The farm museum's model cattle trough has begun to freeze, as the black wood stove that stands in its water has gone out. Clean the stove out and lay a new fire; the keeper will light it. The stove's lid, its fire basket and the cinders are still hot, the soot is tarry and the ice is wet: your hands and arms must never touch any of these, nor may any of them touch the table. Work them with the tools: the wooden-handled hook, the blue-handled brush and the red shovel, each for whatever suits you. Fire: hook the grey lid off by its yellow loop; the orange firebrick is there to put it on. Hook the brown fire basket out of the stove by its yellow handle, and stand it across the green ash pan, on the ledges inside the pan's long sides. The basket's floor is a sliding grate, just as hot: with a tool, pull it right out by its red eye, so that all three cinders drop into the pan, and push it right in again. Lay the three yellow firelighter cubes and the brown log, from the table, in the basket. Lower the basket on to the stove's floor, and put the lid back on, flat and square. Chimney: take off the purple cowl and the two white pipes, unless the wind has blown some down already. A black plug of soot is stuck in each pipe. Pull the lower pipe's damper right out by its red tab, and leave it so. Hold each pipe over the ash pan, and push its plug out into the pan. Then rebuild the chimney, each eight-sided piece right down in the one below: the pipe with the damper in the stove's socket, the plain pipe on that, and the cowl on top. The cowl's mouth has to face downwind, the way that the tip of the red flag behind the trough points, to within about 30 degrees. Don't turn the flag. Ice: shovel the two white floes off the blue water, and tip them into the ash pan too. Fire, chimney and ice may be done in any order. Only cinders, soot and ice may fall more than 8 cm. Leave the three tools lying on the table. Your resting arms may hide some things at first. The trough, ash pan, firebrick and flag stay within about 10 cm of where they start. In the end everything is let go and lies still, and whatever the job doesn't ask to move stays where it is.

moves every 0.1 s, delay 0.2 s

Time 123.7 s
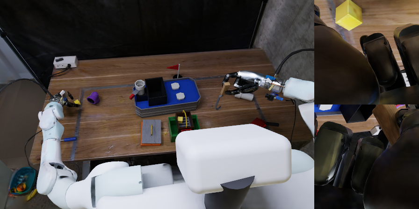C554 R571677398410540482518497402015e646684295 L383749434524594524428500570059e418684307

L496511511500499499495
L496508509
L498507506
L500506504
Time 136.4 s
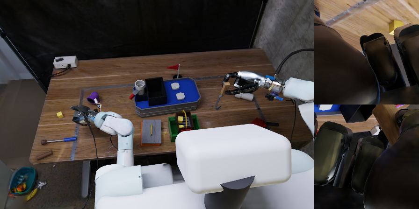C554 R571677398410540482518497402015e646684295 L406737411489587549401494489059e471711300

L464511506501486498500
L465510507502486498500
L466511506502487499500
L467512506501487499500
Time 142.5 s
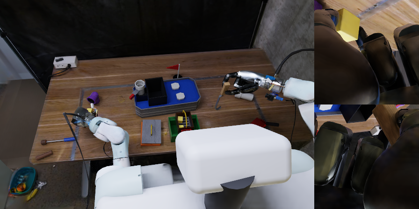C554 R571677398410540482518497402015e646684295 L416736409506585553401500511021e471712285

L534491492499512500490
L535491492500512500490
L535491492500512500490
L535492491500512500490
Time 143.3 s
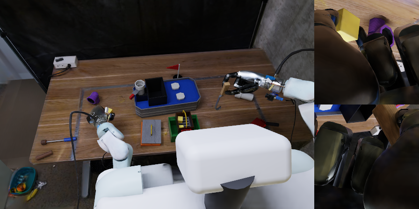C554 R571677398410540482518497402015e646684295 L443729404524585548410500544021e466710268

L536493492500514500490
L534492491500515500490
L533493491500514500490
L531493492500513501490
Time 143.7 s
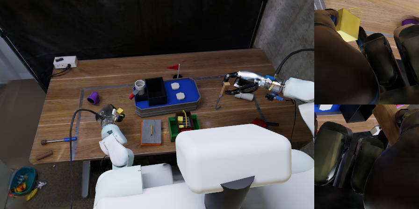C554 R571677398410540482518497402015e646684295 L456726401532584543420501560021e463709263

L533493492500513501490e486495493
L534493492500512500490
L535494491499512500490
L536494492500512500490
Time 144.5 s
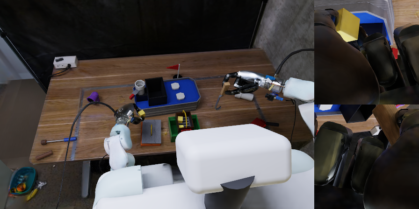C554 R571677398410540482518497402015e646684295 L483721396545585529445501583021e456706260

L535493493501512500490
L535493493501512500490
L536494492500514500490
L535493493500516500490
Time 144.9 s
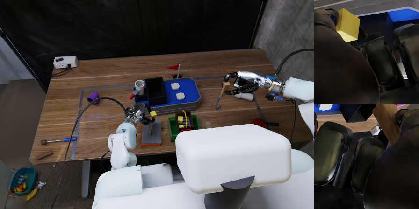C554 R571677398410540482518497402015e646684295 L499719392550584519462501593021e452706263

L534494494501515501490
L532495495501513501490
L535496494500510500490
L534496494500507500490
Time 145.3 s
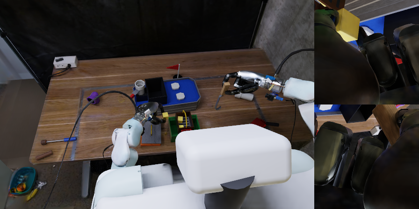C554 R571677398410540482518497402015e646684295 L511717390552584510480500598021e450707268

L524497495500505499490
L520503497500503499490e501501506
L519509498
L517509496
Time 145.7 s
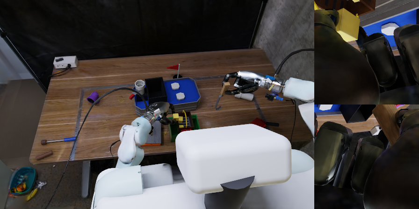C554 R571677398410540482518497402015e646684295 L521717389553585508486500599021e451708272

L513510497
L508511500
L507511499
L506508499
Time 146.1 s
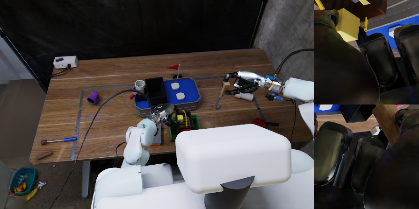C554 R571677398410540482518497402015e646684295 L525720389553584507487500599021e452708272

L505507499
L505507499
L505508499
L505508499
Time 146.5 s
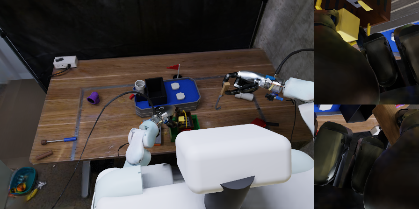C554 R571677398410540482518497402015e646684295 L527724389553584507487500599021e453708272

L504506499
L503503498
L502501498
hold
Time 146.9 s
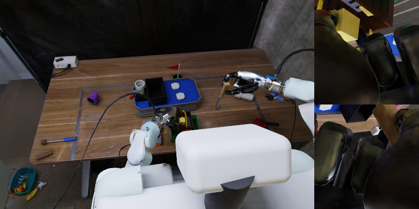C554 R571677398410540482518497402015e646684295 L528726389553585507487500599021e453709271

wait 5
L500500500500501500515
L500500500500501500515
L498500501500500501512
L498501501
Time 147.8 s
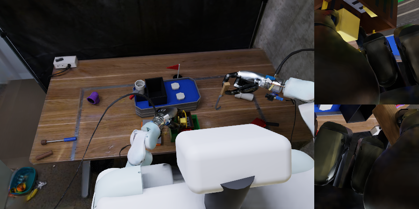C554 R571677398410540482518497402015e646684295 L529725388553584506488500599029e454709271

hold
hold
hold
hold
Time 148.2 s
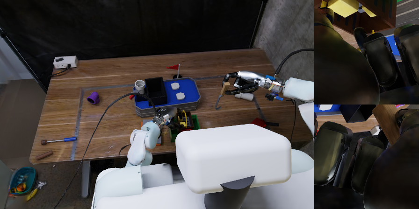C554 R571677398410540482518497402015e646684295 L528725388553585506488501599030e453708271

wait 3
L492490499
L484480498
L475478499501497500500
L470482498501494500500
L467492494500491500500
L465497493500489500500
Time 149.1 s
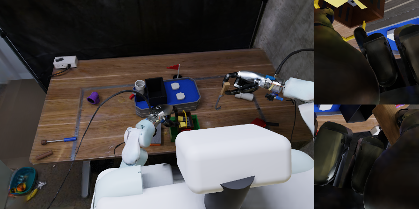C554 R571677398410540482518497402015e646684295 L520719387553585508484500599030e451707269

L464502491499488500540
L464502490499488501540
L465503490499488500539
L466503491500488500524
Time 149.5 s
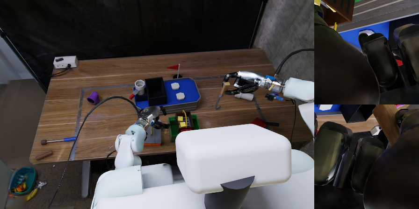C554 R571677398410540482518497402015e646684295 L506718385550585516469500595067e450704259

L465504491499488500510
L465504490499488500500
L464504491500488500500
L465505490499488500500
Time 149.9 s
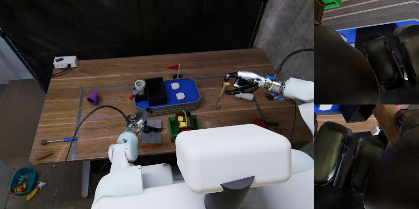C554 R571677398410540482518497402015e646684295 L492719382546585524453500588090e452699248

L465506490499488500500
L465505491500488500500
L465506490499488500500
L465506490499488500500
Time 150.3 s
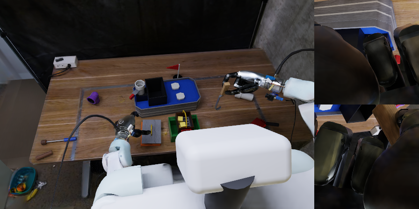C554 R571677398410540482518497402015e646684295 L476721378541585532438500578090e456695239

L465505491500487500500
L464506491499487500500
L465507491499488500500
L465506492500488500500
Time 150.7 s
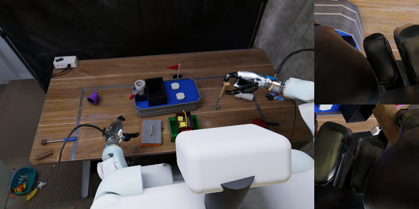C554 R571677398410540482518497402015e646684295 L464723375536586537426501568091e460692234

L465508491499488500500
L465509490499488500500
L464508491500488500500
L464509491500488500500
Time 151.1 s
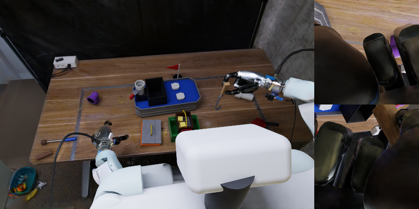C554 R571677398410540482518497402015e646684295 L451725372529586543416501555091e465692232

L464509491499487500500
L465509491499487500500
L466507493500488500500
L465508493500488500500
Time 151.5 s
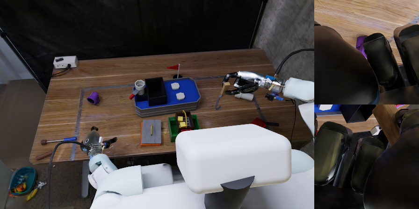C554 R571677398410540482518497402015e646684295 L437728368521586547408501539091e469692232

L465508493500488500500
L465508493500488500500
L465508493500488501500
L465508493500488501500
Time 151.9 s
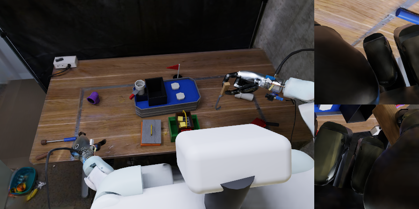C554 R571677398410540482518497402015e646684295 L421732365512586549402501522091e473696236

L465509493500488500500
L465509493500487500500
L465509494500487500500
L466510495500488500500
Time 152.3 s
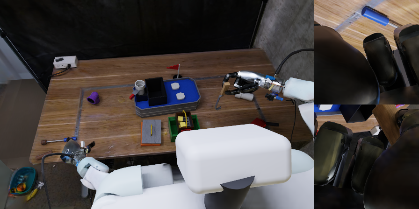C554 R571677398410540482518497402015e646684295 L408736362503586550400501504091e474700242

L465509494500488501500
L465510493500488500500
L466511494500488500500
L465510494500487500500
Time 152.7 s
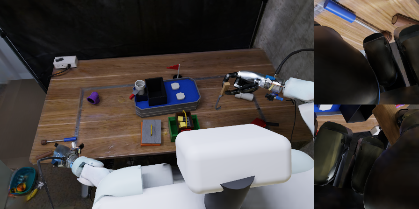C554 R571677398410540482518497402015e646684295 L394740359494587550401500488091e474704250

L466511495500488500500
L466511495500488500500
L469511495500488500500
L473509496500490500500
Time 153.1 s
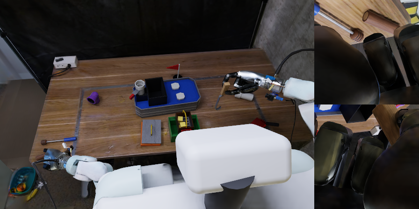C554 R571677398410540482518497402015e646684295 L381744357486587547404500471091e473708260

L479508497500493500500
L488505498500496500500
L490504498500496500500e507503513
L489505498500496500500e508503515
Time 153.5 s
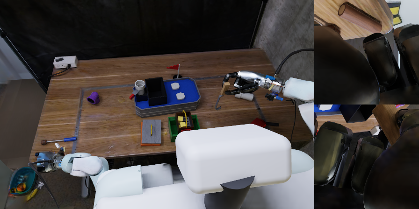C554 R571677398410540482518497402015e646684295 L374747356482587546407500464091e473710266

L491506499501496499500
L492504498501496500500
L493504498500497500500
L493505498500497499500
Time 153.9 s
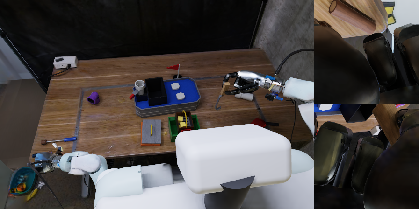C554 R571677398410540482518497402015e646684295 L370748356479587545409499459091e474711271

L492504498
L492503498500497500500
L495501498
hold
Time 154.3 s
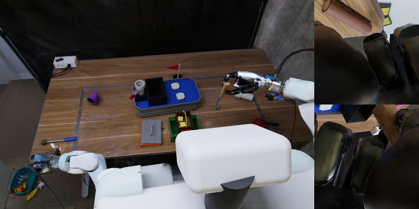C554 R571677398410540482518497402015e646684295 L368750355478587545410500456091e473712273

hold
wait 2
L493508499
L488513499
L489510497
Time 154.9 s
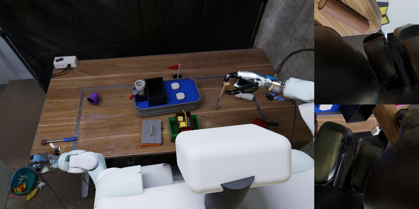C554 R571677398410540482518497402015e646684295 L367750355478587545411500455091e473712274

L492508499
L493509502
L494509503
L496506502
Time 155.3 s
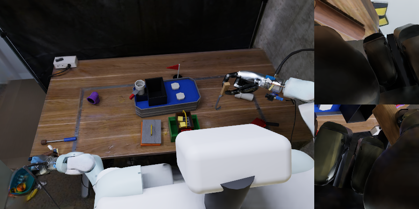C554 R571677398410540482518497402015e646684295 L363755355478587544411500455091e472712276

L497505502
L498505503
L498506503
L498507503
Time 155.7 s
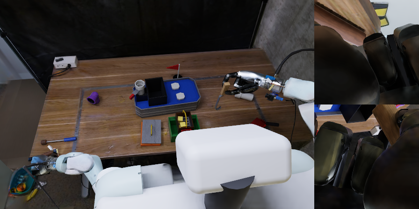C554 R571677398410540482518497402015e646684295 L362757356478587544411500455091e472712277

L499505502
L500503501500500500460
L500501501500500500460
L500501500500500500460
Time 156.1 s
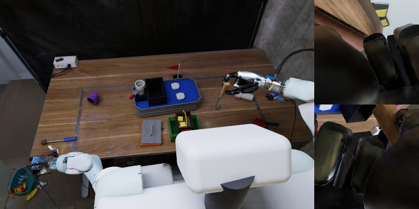C554 R571677398410540482518496402015e646684295 L361759357477587544411500455072e472712278

L500501500500500500460
L501501500500500500460
L501501500
Le497500497
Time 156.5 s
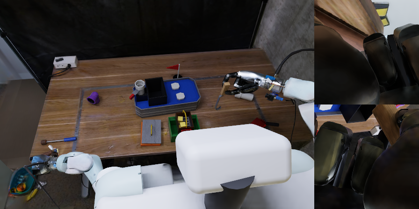C554 R571677398410540482518496402015e646684295 L361759357477587544411499455072e472712278

Le497500497
hold
hold
hold
R487494501
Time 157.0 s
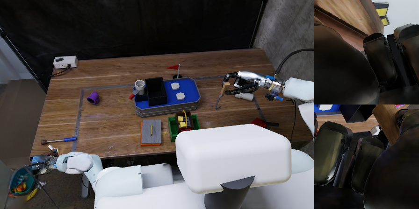C554 R570677399410540483517496402015e647683297 L361759357477587544411499455072e471712278

R474489502
R465488499501498498490
R464489498501498497490
R464491496501499496490
R464493495501499495490
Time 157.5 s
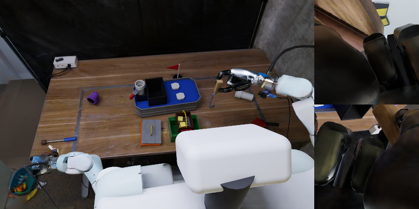C554 R560674399411541483517496402015e648681301 L361759357477587544411499455072e471712278

R463495494501498494490
R463497494501498494490
R463499493502499494490
R464501492502499494490
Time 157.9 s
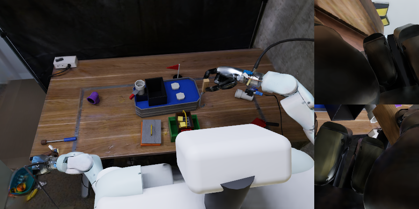C554 R544672398414548483517495402015e650674312 L361759357477587544411499455072e471712278

R464504490501498494490
R466505491502499494490
R467508491502499494490
R467510490502498494490
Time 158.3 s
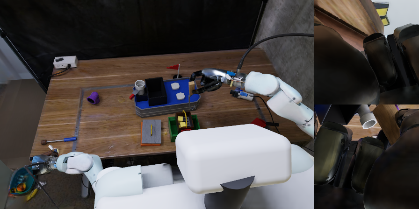C554 R530675395418554484516495401015e650668326 L361759357477587544411499455072e471712278

R469513490502498494490
R471514490502499495490
R474515490502499496490
R478514490501498496490
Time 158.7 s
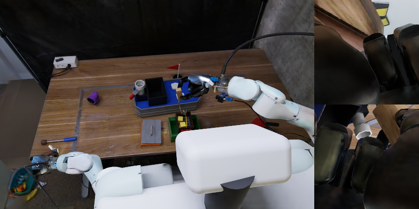C554 R521681392422560485515494401015e646665338 L361759357477587544411499455072e471712278

R483513491501498497490
R490506495
R494507496500499499490
R495508498501500498490
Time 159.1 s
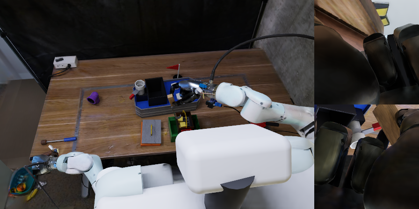C554 R514686389425564484517495402015e640667346 L361759357477587544411499455072e471712278

R495509497e496496509
R495507496e497495507
R497506498500500498490
R497506498
